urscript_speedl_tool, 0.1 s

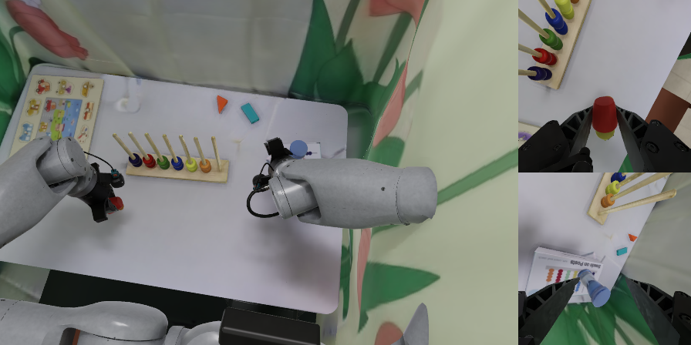R 44 896 328, -12 83 55, -34 -55 76, 70. L -362 970 241, 12 99 -6, 30 -9 -95, 31. Camera 1092, 0 95 32, 100 0 0

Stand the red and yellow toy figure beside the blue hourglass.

speedl(in_tool([0.026, -0.020, -0.004, -0.20, 0.01, -0.13]), a=5) # right
rq_move(26) # right
speedl(in_tool([0.026, 0.015, -0.015, -0.07, 0.05, -0.21]), a=5) # left
rq_move(255) # left
